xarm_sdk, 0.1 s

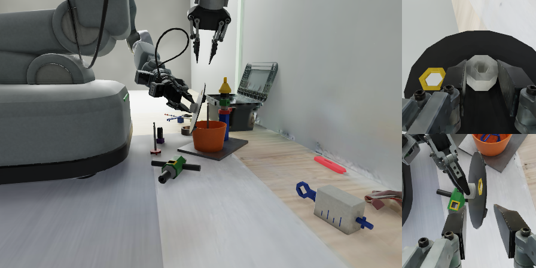R 251 -292 342, 1 53 -85, 99 -15 -8, 29. L 228 -230 217, 30 -92 -27, -26 19 -95, 28. Camera 107 -903 331, 21 94 -27, 98 -22 0
right.set_servo_cartesian([250.8, -292.0, 342.4, -174.7, -31.9, 78.7])
right.set_gripper_position(241)
left.set_servo_cartesian([227.7, -229.7, 216.8, -105.8, -10.4, -159.2])
left.set_gripper_position(234)

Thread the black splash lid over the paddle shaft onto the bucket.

right.set_servo_cartesian([250.8, -262.4, 350.7, -187.3, -38.2, 89.5])
right.set_gripper_position(388)
left.set_servo_cartesian([237.7, -206.2, 222.7, -105.9, -18.9, -153.7])
left.set_gripper_position(0)
